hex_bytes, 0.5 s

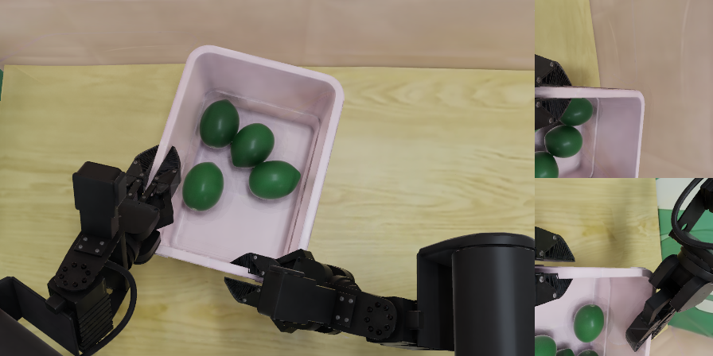R -34 814 64, -69 69 23, 24 -8 97, 13. L -132 816 209, 24 57 78, 97 -8 -24, 12. Camera 971, 0 98 22, 100 0 0

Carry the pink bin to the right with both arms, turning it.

6FB82971E6EB7EA90AFFF844A138F26B27EC8D5FFF
